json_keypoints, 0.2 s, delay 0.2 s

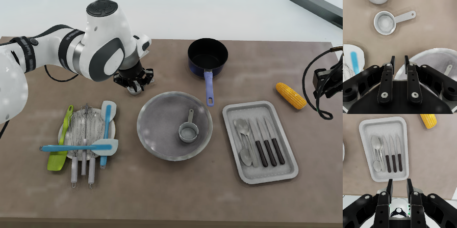R 449 -385 314, 0 0 -100, 7 -100 0, 27. L 578 123 124, 5 -10 -99, 11 -99 11, 23. Camera 143 -4 790, 45 1 -89, 3 -100 0
{"right": {"points": [449.7, -385.3, 434.0, 447.7, -361.8, 314.0, 451.1, -409.1, 314.1]}, "left": {"points": [572.0, 135.2, 242.9, 580.1, 101.8, 125.9, 575.3, 144.1, 121.3]}}

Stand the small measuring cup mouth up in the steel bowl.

{"right": {"points": [449.8, -385.4, 434.2, 447.7, -361.9, 314.2, 451.1, -409.2, 314.2]}, "left": {"points": [634.6, 201.8, 214.3, 636.9, 163.1, 98.7, 634.0, 205.8, 92.4]}}
